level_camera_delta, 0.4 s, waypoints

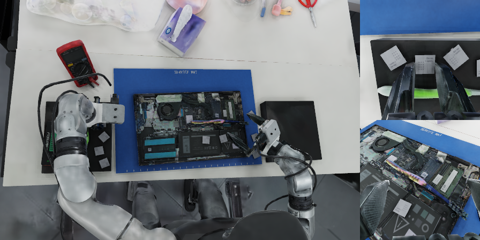R 334 767 154, -63 45 63, 73 8 68, 86. L -69 799 153, 25 97 -1, 2 -2 -100, 21. Camera 858, 19 96 20, 98 -19 0

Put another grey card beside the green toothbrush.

R500500500 L496505502501499500514
